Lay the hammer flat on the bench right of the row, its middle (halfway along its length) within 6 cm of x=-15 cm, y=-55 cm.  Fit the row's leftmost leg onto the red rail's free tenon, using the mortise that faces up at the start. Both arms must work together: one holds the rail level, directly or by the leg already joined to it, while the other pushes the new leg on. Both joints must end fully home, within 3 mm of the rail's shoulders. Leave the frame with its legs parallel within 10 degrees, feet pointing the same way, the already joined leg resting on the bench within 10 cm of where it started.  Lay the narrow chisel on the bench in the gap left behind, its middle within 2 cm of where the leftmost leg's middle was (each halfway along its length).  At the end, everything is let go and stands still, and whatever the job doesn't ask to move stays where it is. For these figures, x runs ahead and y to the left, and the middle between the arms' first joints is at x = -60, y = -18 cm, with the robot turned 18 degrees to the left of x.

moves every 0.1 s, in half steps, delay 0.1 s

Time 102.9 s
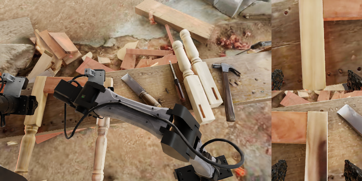C565 R471664327501580560600501497072 L400664315496592538600507494080

R502494500 L494494507
R500494500 L494496507
R500494500 L494496507
R500494500 L494496507
R500494502 L496496507
R500494502 L496496507
R500494502 L496496507
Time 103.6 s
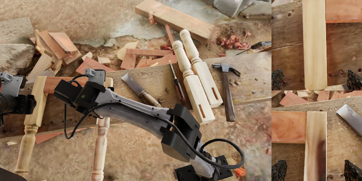C565 R471664326501580560600500497072 L400663315496592540600507495080

R500494502 L496496507
R500494502 L496496507
R500494502 L496496507
R500494502 L496496507
R500496500 L496496507
R500496500 L497496505
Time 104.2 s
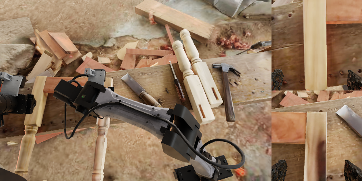C565 R471664327501580560600500497072 L400663315496592540600507495080

done
